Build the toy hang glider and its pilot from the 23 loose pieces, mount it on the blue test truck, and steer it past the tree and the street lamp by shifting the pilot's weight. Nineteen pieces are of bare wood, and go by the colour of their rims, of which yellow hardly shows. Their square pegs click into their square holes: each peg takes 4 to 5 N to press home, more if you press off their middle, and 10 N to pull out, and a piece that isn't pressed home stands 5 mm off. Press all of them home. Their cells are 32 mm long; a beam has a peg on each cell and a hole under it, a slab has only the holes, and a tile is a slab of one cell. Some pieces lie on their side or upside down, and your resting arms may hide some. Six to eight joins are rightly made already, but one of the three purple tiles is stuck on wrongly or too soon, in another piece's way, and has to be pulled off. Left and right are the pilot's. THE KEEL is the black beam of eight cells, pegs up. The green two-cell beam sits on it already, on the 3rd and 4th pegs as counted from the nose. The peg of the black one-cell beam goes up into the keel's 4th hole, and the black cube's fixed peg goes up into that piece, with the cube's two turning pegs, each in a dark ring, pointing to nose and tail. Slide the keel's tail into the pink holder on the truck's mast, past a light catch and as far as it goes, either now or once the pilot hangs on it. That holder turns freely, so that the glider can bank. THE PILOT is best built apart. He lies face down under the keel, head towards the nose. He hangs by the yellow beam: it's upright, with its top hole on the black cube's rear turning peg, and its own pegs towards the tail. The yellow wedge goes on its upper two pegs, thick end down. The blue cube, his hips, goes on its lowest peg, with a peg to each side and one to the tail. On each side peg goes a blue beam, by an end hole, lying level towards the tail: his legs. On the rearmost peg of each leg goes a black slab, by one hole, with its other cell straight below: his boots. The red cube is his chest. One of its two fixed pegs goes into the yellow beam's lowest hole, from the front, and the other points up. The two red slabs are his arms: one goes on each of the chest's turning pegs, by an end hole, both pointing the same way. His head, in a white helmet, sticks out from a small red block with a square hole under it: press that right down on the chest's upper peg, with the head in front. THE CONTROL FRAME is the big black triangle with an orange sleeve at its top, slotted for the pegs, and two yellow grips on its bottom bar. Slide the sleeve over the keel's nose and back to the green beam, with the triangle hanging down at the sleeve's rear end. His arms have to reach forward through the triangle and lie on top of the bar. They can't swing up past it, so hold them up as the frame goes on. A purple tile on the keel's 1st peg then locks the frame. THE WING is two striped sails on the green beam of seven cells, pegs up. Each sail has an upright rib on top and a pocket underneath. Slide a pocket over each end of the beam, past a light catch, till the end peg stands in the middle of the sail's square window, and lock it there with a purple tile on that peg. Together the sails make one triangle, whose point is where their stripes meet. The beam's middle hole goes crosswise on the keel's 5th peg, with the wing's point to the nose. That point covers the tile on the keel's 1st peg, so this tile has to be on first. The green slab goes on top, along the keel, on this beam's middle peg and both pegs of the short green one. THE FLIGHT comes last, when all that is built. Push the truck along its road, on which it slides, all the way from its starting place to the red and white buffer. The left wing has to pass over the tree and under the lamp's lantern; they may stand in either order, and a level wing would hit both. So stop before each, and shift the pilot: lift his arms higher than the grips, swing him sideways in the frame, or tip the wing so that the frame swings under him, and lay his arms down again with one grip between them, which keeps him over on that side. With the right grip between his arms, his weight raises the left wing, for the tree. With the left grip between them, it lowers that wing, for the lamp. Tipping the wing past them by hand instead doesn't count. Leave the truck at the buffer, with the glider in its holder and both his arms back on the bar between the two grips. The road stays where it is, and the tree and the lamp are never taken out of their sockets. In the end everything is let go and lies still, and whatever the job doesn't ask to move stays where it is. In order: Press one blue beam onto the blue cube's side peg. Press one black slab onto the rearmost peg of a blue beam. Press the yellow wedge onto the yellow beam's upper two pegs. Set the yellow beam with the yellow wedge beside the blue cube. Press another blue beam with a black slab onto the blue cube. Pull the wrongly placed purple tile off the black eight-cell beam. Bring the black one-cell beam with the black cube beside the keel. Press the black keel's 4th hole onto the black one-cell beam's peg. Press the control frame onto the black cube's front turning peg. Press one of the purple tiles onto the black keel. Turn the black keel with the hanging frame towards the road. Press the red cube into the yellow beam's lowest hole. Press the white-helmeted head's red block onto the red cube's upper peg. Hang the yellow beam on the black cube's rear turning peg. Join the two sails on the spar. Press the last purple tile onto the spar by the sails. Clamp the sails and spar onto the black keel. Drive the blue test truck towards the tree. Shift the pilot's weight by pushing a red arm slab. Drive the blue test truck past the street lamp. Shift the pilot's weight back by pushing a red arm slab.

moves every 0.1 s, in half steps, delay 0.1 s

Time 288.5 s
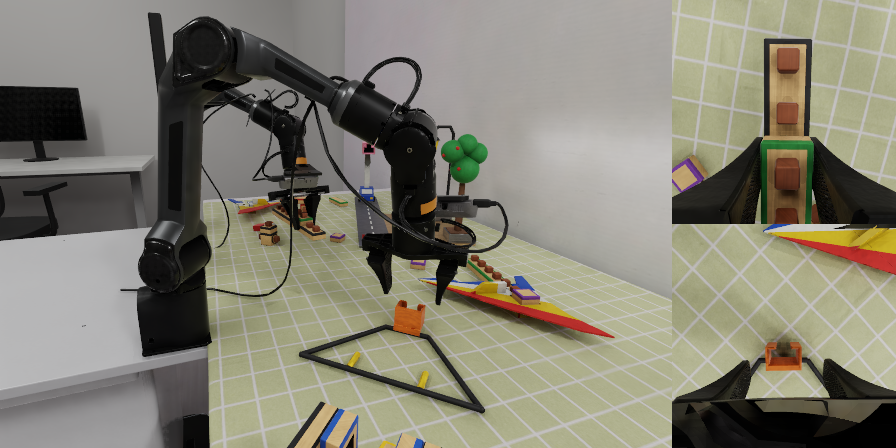C517 R527567376510597522591500458071 L478565456515596478414502448031

L435452519500446500490
L437458519498448500490
L441470517498448500490
L445476517498450498490
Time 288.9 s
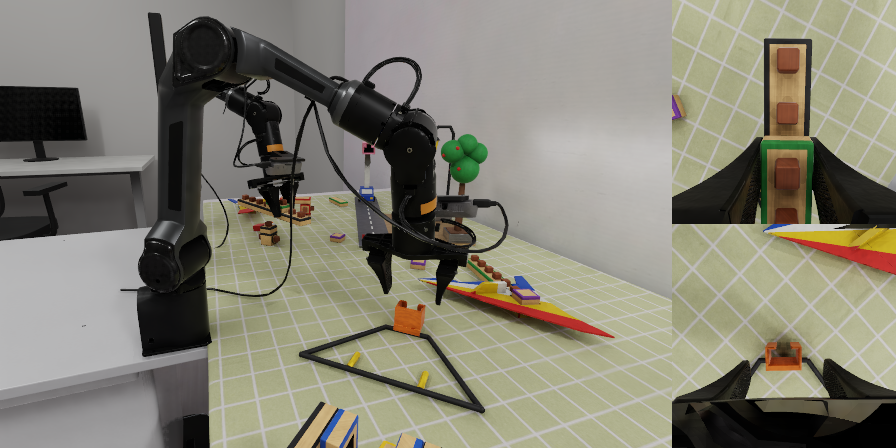C517 R527567376510597522591500458071 L467559458519597483432500426031

L467482512498466496490
L475494511498472496490
L482502509498476496490
L480504507498476496490
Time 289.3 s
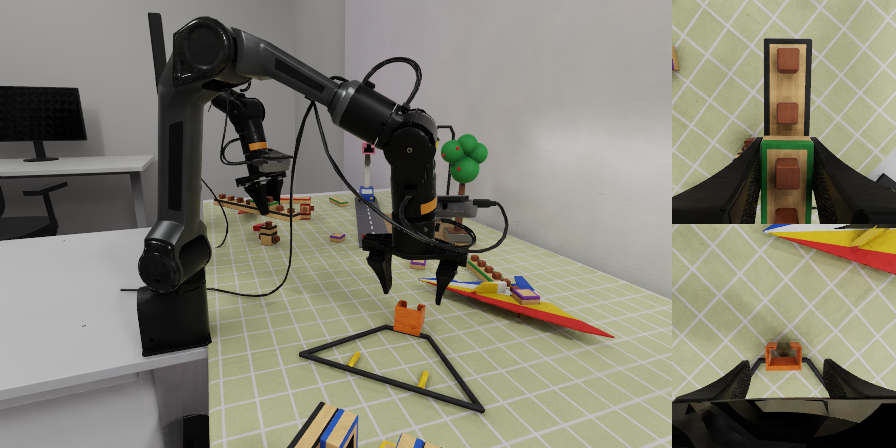C517 R527567376510597522591500458071 L459559460520597487448500414031

L490506505498484494490
L500506502498492494490
L506506502498496494490
L506506500498498494490
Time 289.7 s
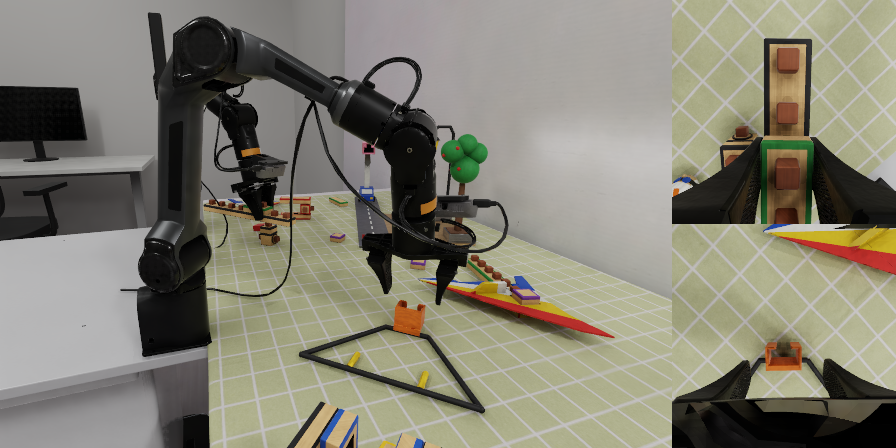C517 R527567376510597522591500458071 L456562461521597489456500410031

L506508500
L506508500
L506508502
L506504502
